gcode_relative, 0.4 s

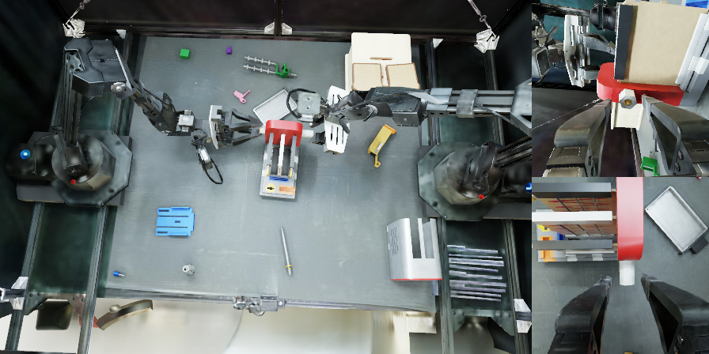R 88 -93 109, 3 49 -87, 100 -6 0, 31. L 98 41 101, -6 -100 0, -13 1 -99, 34. Camera -277 1 1035, 26 2 -97, 4 -100 -1

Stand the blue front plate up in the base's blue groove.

T1 G91 G1 X-0.6 Y-7.5 Z13.0 A0.2 B0.0 C-0.1 S31.6
T2 G91 G1 X-9.2 Y30.1 Z16.2 A2.5 B1.8 C-1.0 S34.5
